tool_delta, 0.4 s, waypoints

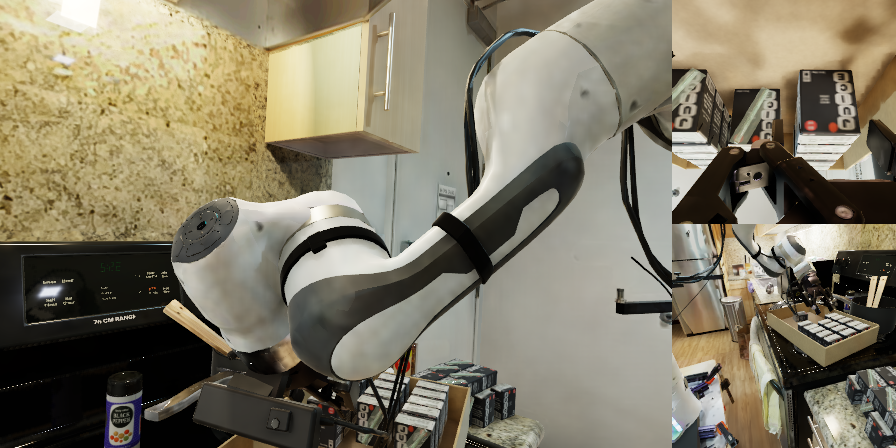R -8 248 563, 30 70 65, -91 2 40, 64. Camera 325, 0 0 100, 100 -5 0

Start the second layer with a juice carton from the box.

R503504532497500500499
